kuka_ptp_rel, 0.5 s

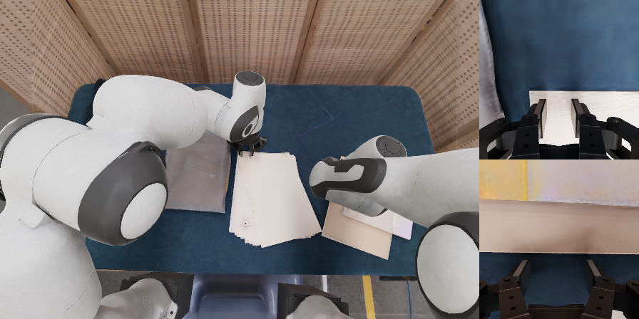R joints -16 13 9 -154 9 166 43, 403 -295 22, 0 8 -100, -97 24 1, 52. L joints -10 33 -15 -114 5 136 -74, 503 -3 25, -19 0 -98, 1 -100 0, 25. Camera 154 -17 858, 36 4 -93, 9 -100 -1

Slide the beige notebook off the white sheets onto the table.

R: PTP_REL {A1 -0.28, A2 2.31, A3 -0.03, A4 0.17, A5 0.24, A6 2.41, A7 -0.70}
R: GRIP(51.9)
L: GRIP(25.2)
